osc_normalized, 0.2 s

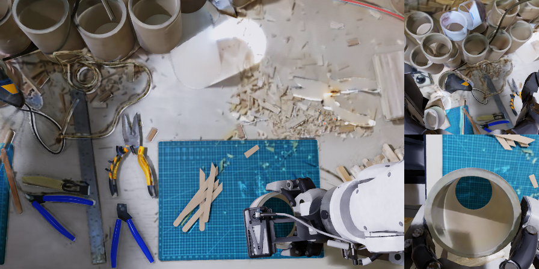R 220 -107 119, -4 44 -90, 100 8 0, 102. L 457 335 372, 78 -24 -57, -28 -96 2, 120. Camera 218 20 952, 17 -1 -98, -3 -100 0

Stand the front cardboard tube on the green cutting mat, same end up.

[-0.010, -0.003, -0.039, 0.000, 0.004, 0.004, -0.01, 0.000, 0.000, 0.000, 0.000, 0.000, 0.000, -1.00]
